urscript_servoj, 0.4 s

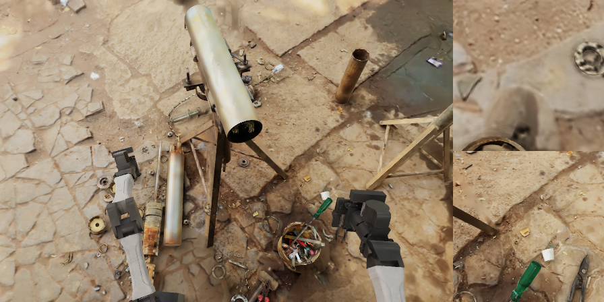R joints 0 72 71 -41 -1 0, 334 -304 415, 74 3 -68, 2 -100 -2, 73. L joints 23 171 135 -16 1 0, 581 554 35, 57 23 -79, 38 -92 1, 22. Camera 39 75 1387, 46 3 -89, 7 -100 1
servoj([0.0068, 1.2546, 1.2353, -0.7230, -0.0162, 0.0082]) # right
rq_move(3) # right
servoj([0.3971, 2.9765, 2.3531, -0.2808, 0.0102, 0.0025]) # left
rq_move(178) # left

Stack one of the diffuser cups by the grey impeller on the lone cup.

servoj([0.3885, 3.0017, 2.3641, -0.2654, -0.0015, 0.0013]) # left
rq_move(180) # left
